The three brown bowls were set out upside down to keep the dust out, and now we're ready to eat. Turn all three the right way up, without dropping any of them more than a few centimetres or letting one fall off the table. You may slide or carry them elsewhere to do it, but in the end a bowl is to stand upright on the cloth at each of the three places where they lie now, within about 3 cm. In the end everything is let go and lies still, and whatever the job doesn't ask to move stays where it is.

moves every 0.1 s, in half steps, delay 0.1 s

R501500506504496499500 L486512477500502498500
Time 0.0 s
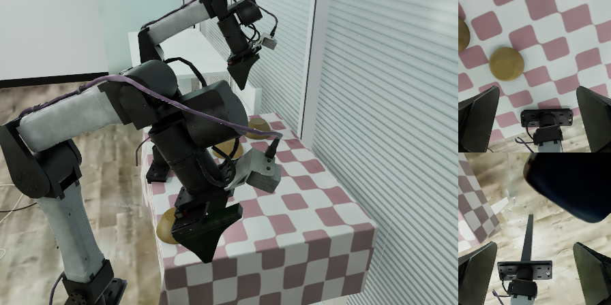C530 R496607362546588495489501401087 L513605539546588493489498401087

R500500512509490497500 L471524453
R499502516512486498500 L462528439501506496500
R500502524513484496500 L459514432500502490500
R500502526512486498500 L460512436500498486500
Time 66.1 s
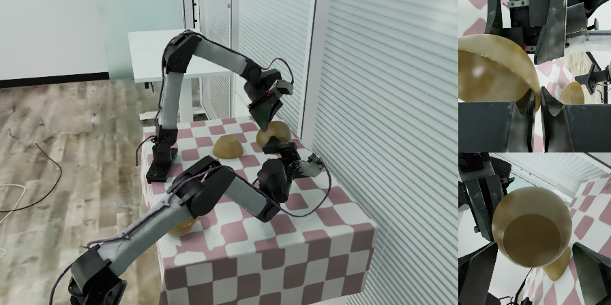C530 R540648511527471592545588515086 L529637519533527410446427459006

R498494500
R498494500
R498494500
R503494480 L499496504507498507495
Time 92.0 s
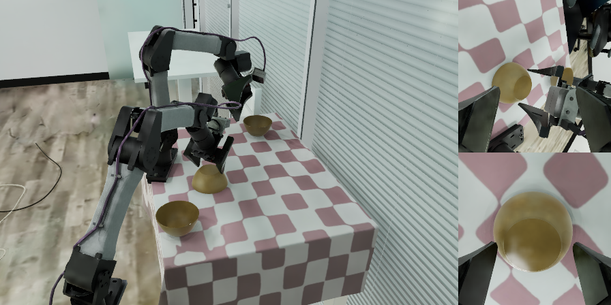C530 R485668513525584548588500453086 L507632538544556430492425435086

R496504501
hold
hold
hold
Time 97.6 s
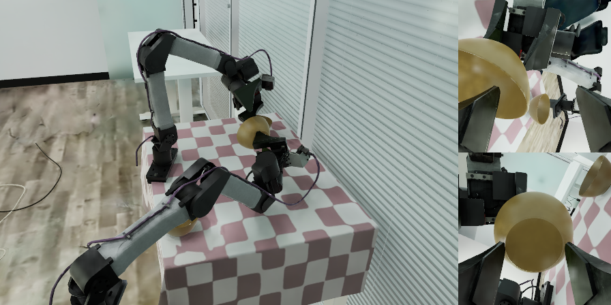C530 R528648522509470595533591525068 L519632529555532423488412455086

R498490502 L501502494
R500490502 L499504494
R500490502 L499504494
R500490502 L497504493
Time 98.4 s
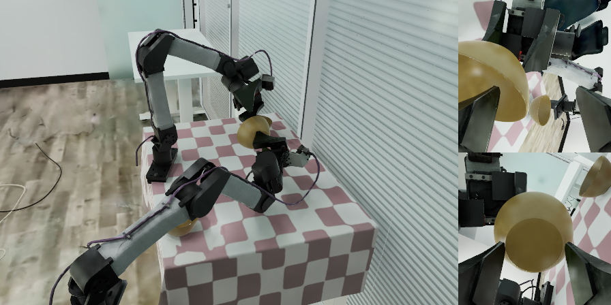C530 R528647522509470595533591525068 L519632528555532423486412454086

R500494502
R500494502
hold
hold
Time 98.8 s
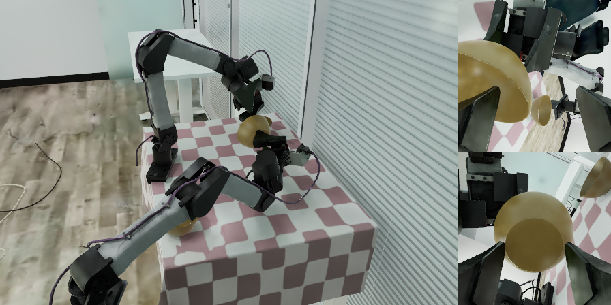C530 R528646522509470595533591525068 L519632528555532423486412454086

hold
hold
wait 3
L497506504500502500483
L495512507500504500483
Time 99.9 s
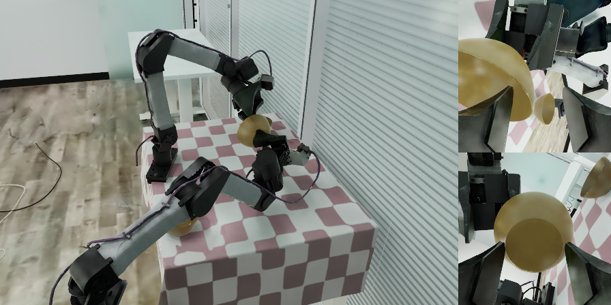C530 R528646522509470595533591525068 L518632528554532422483414453056

L501506506
L503504507
L503502507497500504484
L503496507498500500484
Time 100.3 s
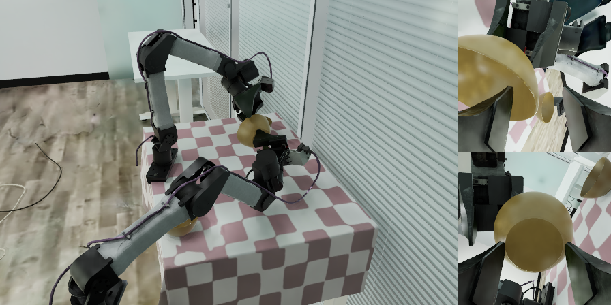C530 R528646522509470595533591525068 L518634528553533422485413454053

L503492505498500498491
L502494502
L500496500
hold
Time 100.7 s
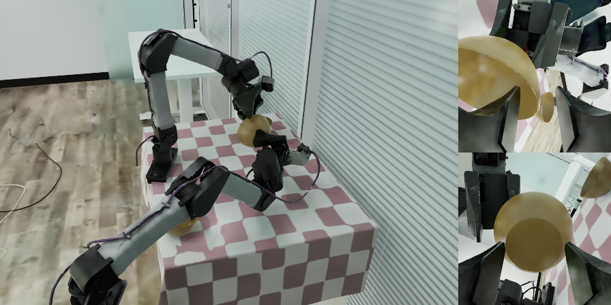C530 R528646522509470595533591525068 L518634529553533422485413453040

L500496498498500500485
L500496498500500500485
L500498498500500500490
hold
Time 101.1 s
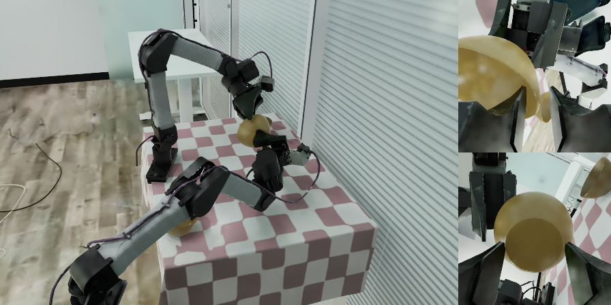C530 R528646522509470595533591525068 L518633529553532422485413454026

hold
hold
L500498500500500500475
L500498500500500500475
L500498500500500500488
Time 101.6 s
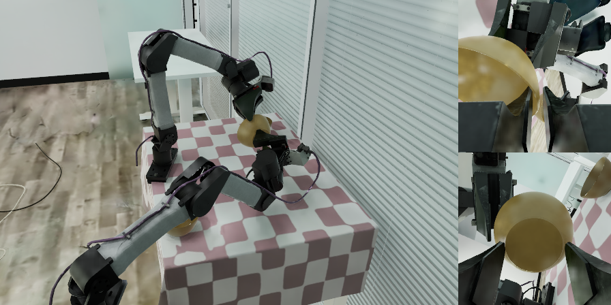C530 R528646522509470595534591525068 L518633529553532422485412454009

R500504500 L502500500503500496495
R500504500 L502500500503500496495
R500504500 L502500500503500496495
R500506500500500502519
R500504500500500502519
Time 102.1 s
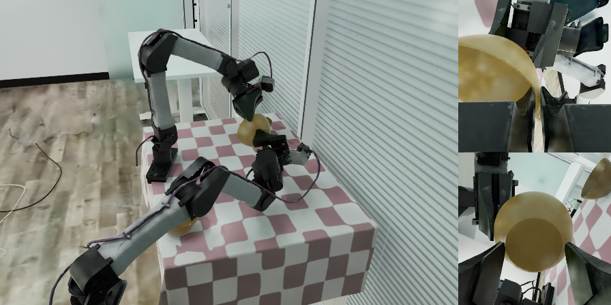C530 R528646522509470595534590526068 L518633529553532422486412455006

R500506500500500502518
R500504500
R500504500
R500504500
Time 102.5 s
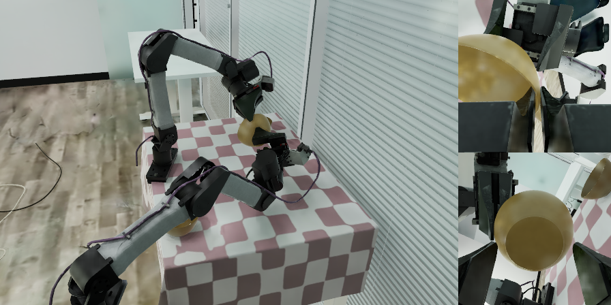C530 R528646522509470595534590526086 L519633529553532422486412454006

R500504500
R509506481 L496500501507500505495
R518508463 L493500503514498511495
R520510455 L493502507528498517495
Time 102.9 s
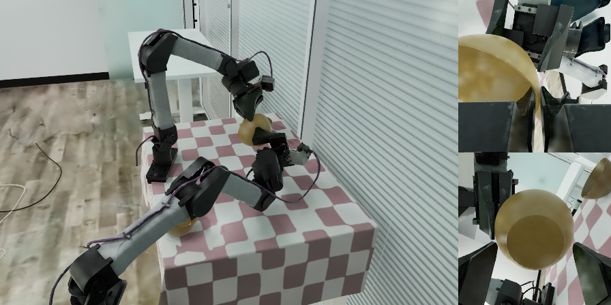C530 R528646522509470595533591525086 L519633530554533422486413453006

R520502451 L490502509537496522495
R511490457503498492500 L484510511544496528495
R500480465506494491500 L475520516547496532495
R492478474506492491500 L470530523549494535495
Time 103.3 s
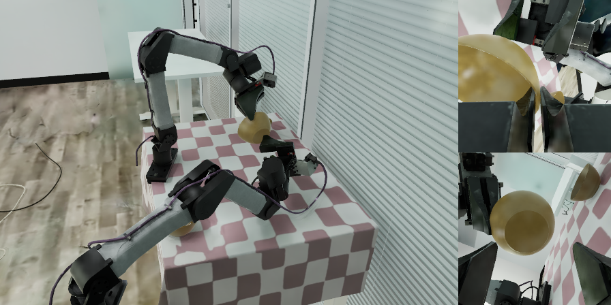C530 R534650516514472595531592522086 L519633531552549430492421439006

R490482476504492490500 L467538529551494535495
R491486478503494492500 L461544536551494535495
R491488478503494492500 L459544542553494535495
R491488482503496492500 L458546546553494535495
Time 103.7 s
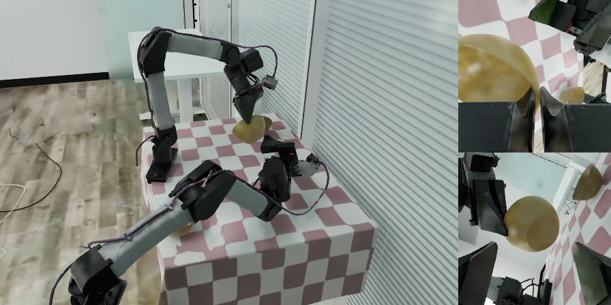C530 R534649514513471595531592524086 L516638534545570445504436423006

R490488486503496492500 L458548548555496534495
R490488488501496492500 L457552552555496534495
R489488490503496492500 L457554554555494534495
R489488492503496492500 L454558555555494534495
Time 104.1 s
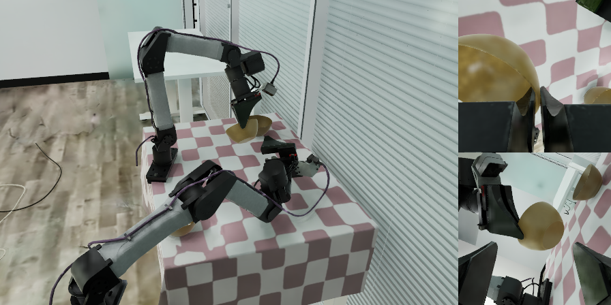C530 R534649513513471595531592524086 L512644540536586464513457410006

R491490494503496492500 L451566553555494536495
R492494499 L451570551557492538495
R494496501 L457568552557490536495
R493496503 L465566551557490536495
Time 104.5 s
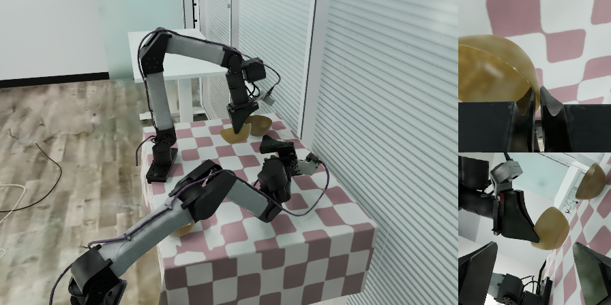C530 R533648513511470595533591525086 L507652544523596485517481403006

R493496503 L471566552559488534495
R493496505 L476570549559488536495
R493496505 L476568545559488534495
R493496505 L481550539546488526495
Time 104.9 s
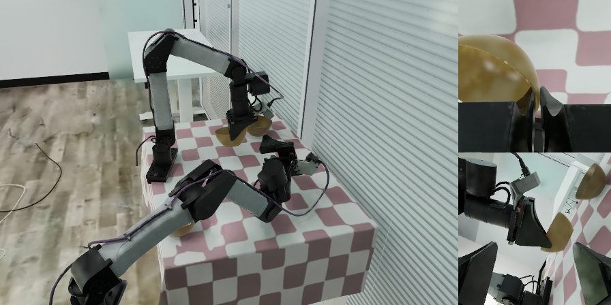C530 R533648513511470595533591525086 L504661547510599508519506402006

R491496505 L482544535535490518495
R491496505 L485540532526492513495
R493496503 L484542526520494512495
R495496503 L485540520518496511495
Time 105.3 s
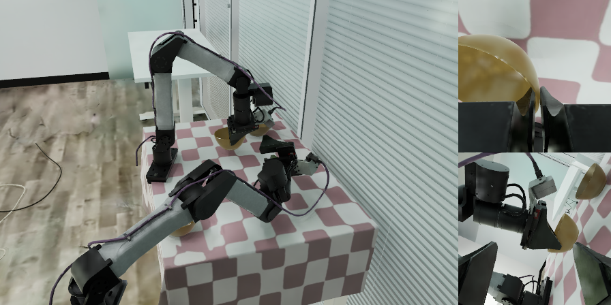C530 R533648513511470595533591525086 L504666550505598519521518404006

R498496502 L487534518516496511495
L487532516514498511495
L485532516514498511495
L483530515512498512495
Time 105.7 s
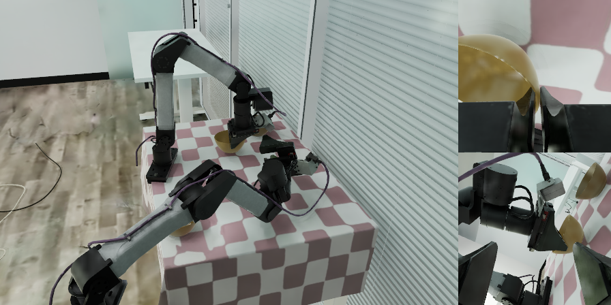C530 R533648513511470595533591525086 L504670550505598521522519404006

L483528515512498512495
L483528515512498512495
L481524515512498512495
L479520515512498512495
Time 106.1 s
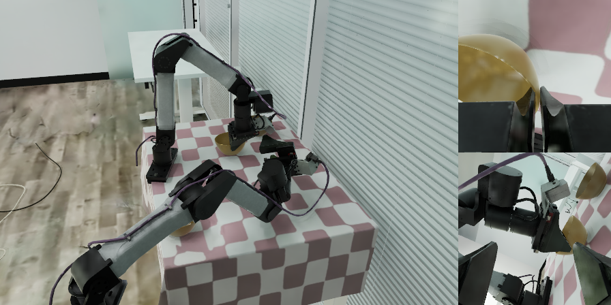C530 R533648513511469595533591525086 L505672550505598521522519404006

L479516515512498512495
L479516515512498512495
L479516515512498512495
L479514515512498512495
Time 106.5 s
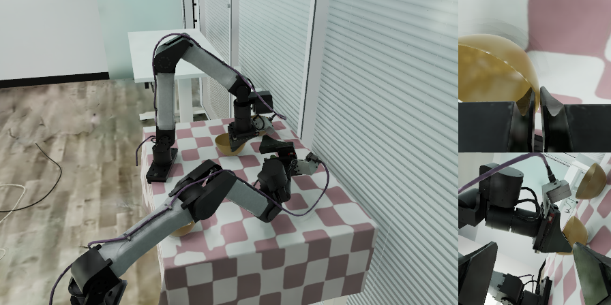C530 R533648513511469595534591525086 L505673550505598521522520405006

L480512513512498512495
L484510510509498510495
L487506506505498507495
L489504502
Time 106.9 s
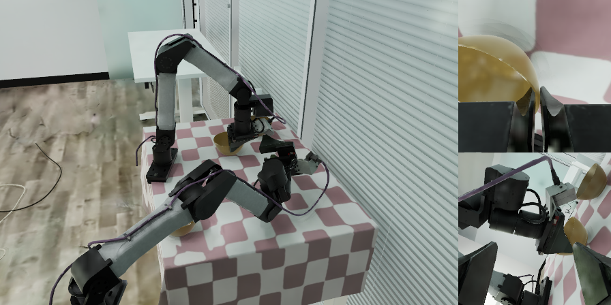C530 R533647513511469595534590526086 L504674552502596526522525406006

L490502500
L490502500
L492502501
L492502501499500504531
